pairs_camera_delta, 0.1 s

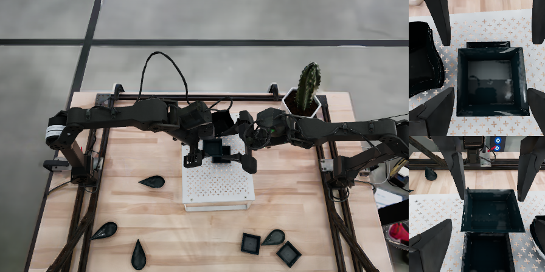R 65 31 871, -88 20 43, 1 -90 43, 72. L 7 32 876, 54 36 76, -1 91 -42, 60. Camera 1040, 0 -43 -90

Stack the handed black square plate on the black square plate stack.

R: position x=-10 y=+1 z=+4 rotation rx=+0.0 ry=-0.2 rz=+0.1 grip=+1 | L: position x=+0 y=+0 z=+0 grip=-11
